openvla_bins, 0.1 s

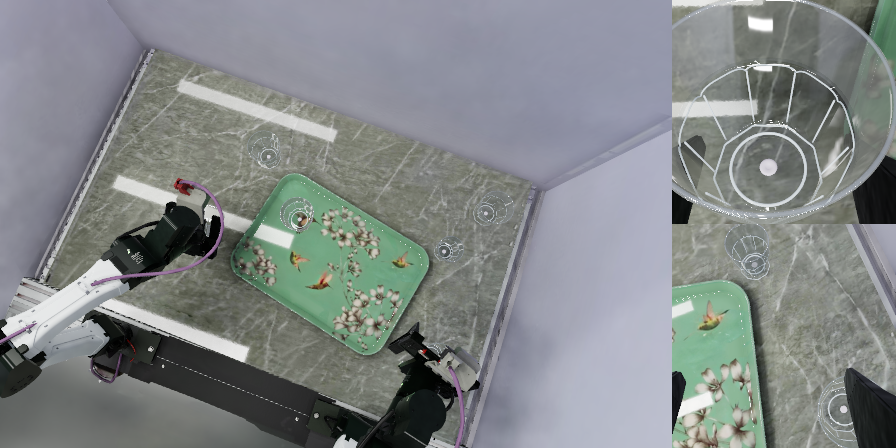R 187 221 810, 54 -64 55, 78 62 -4, 86. L -315 22 1028, 22 -35 91, 95 31 -11, 74. Camera 1121, 0 -17 -99

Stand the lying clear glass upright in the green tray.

128 128 128 128 128 128 255 134 133 128 134 130 131 97
